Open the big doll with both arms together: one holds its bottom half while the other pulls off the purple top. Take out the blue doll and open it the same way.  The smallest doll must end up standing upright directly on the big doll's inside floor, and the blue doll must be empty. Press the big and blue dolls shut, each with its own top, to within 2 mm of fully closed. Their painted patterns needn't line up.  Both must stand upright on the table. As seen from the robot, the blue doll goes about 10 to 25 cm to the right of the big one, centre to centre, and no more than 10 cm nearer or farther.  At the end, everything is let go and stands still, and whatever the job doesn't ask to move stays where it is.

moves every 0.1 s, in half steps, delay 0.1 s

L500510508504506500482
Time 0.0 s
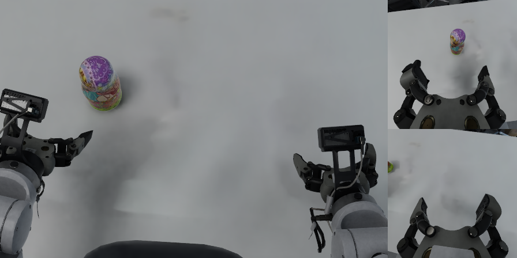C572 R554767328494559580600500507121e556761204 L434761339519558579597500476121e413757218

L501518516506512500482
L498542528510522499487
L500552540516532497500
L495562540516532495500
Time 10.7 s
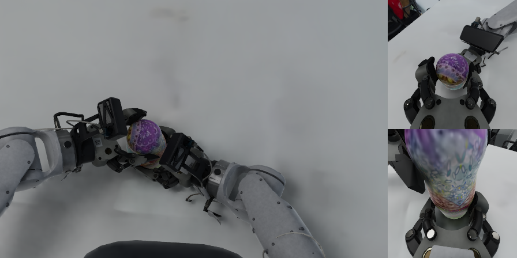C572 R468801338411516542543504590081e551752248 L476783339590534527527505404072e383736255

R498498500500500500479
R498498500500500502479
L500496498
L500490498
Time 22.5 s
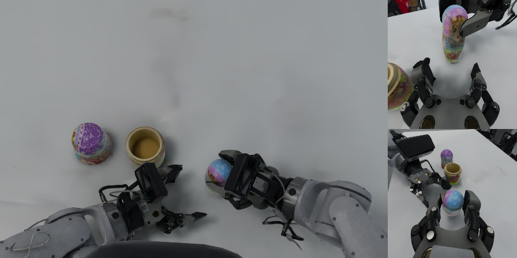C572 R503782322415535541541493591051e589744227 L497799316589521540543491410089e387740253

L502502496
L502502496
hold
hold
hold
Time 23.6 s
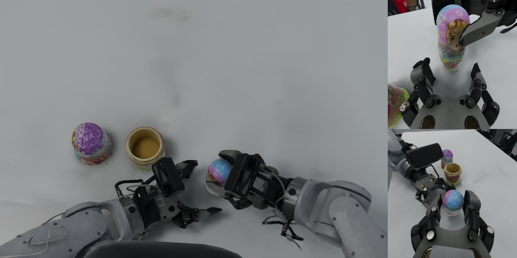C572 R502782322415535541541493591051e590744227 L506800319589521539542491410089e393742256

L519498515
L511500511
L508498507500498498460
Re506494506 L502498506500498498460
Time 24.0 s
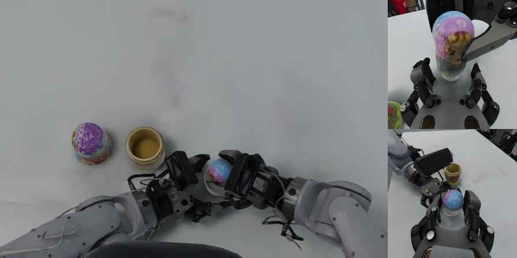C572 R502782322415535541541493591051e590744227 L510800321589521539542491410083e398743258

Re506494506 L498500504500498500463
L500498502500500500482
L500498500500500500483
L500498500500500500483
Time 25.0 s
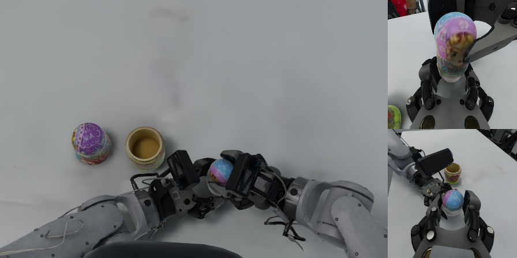C572 R504781322416536541541493591051e591743227 L512799322590519539542490410058e399744258

R494466500 L486526503
R492464500502498506490 L484526505498498506490
R498482498 L494510502
R500486498
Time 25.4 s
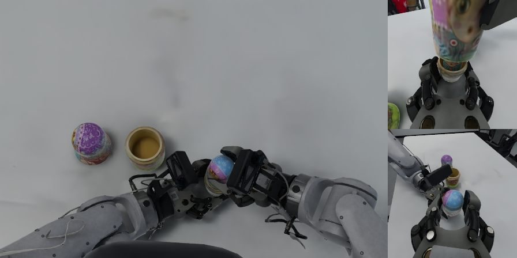C572 R503776322415534541541494591051e593742227 L510802322589521540542491410058e400744258

R500486498
R500486500 L500502500
R500486500 L500504500
R500490500
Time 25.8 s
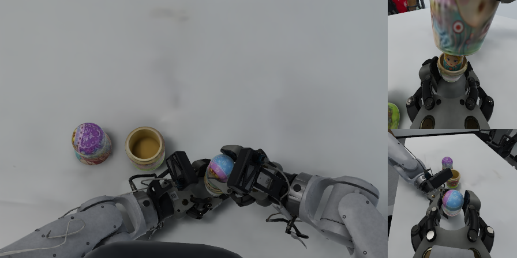C572 R503773322415534540541494591051e593741227 L510803322589521540543491410058e400744258

R500494500
hold
hold
hold
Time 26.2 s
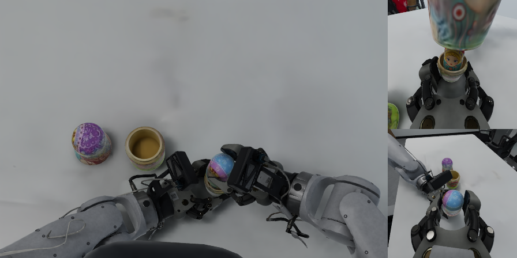C572 R503772322415534540541494591051e594740227 L510803322589521540542491410058e400744258

hold
R518500497 L500500500500500500527
R536500492 L500500500500500500527
R557504488 L500498500500500502522
R569506484 L500498500500500502506
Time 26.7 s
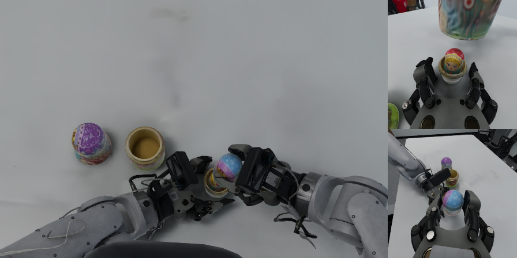C572 R508771321415534541541493591051e596739225 L510803322589521540542491410081e400744258

R577506485 L498496502
R551508489
R546508491 L498490502497502510500
R545504487 L498482500495504516500
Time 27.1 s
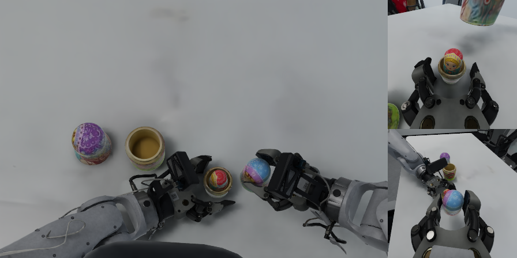C572 R519771319415534541541493591051e601733221 L510803322589523539542491410084e400744259

R552506491e523466491 L500472504497504514500
R542508491e522468495 L500478502497502512500
R528508494 L498478502493504520500
R516504497 L498478500492508529500
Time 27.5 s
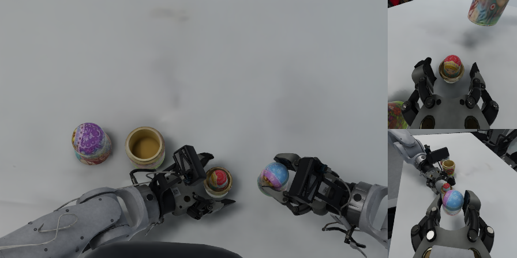C572 R527772318415534541541493591051e605728220 L510800321587535536541492409084e396740261

R508502496 L500474504495506520500
R504502498 L500480502495506522500
R502504498 L496490500492510533500
R500504498e506488506 L500482502492512537500
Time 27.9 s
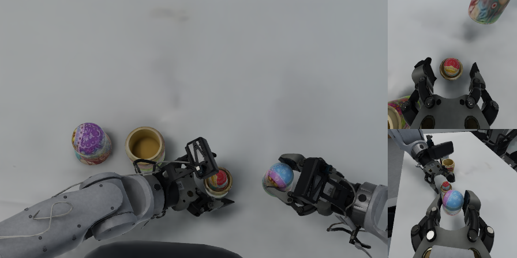C572 R529772317415534541541493591051e606727220 L509798321579554529537495407084e395736266

R500502498e506486506 L502482502492512537500
L506482498492512537478
L504484500492512537478e540482538
R500502498 L504484500494512532485e542484531
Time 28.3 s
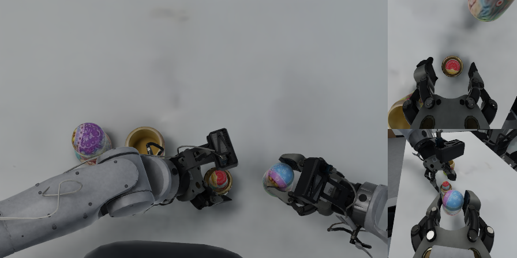C572 R529772317415534541541493591051e606726220 L508796321563575518530498405072e399731274

L502484502496510528500
L502490502497506516500
L504494500
hold
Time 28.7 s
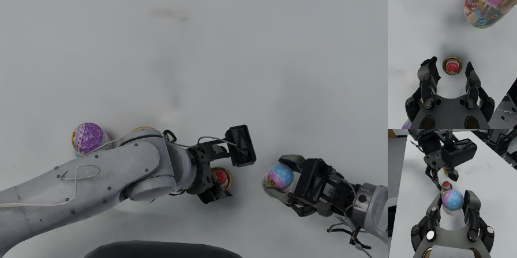C572 R529772317415534540541494591051e606726220 L509794321552585513525499403063e406728279

hold
hold
L496500498
L496500498
L496500500500500500460
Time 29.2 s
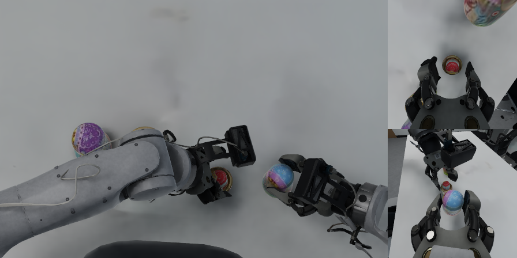C572 R529772317415534540541494591051e606726220 L509794321551585512525499403063e406728279

L498500500500500500460
L500500498500500500465
L500500498500500500483
L500500500500500500486
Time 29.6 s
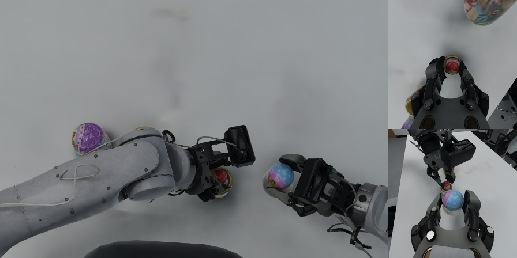C572 R529772317415534540541494591051e606726220 L509794321551585512525499403030e406728279

L498500500500500500486
L498500500500500500486
L500482500
L502462500
L502424504
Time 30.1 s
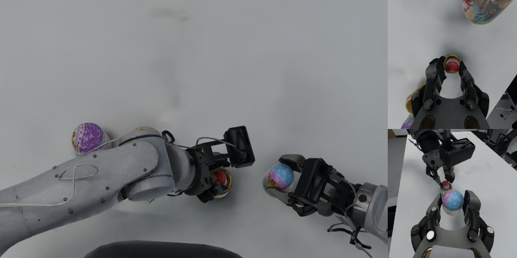C572 R529772317415534540541494591051e606726220 L508792320551585512525499403030e405727279

L500400504
L483414517
L462444526502498498490
L438476534e459494487
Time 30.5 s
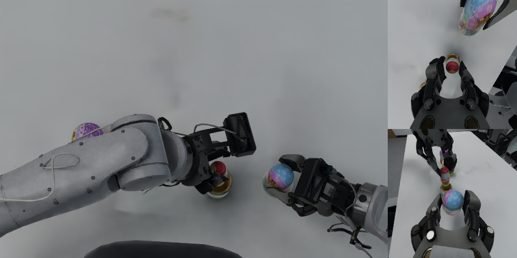C572 R529772317415534540541494591051e606726220 L506777321551585512525499403030e402722281

L436490534e459498483
L432500534500496500490
L455500523
L455498523
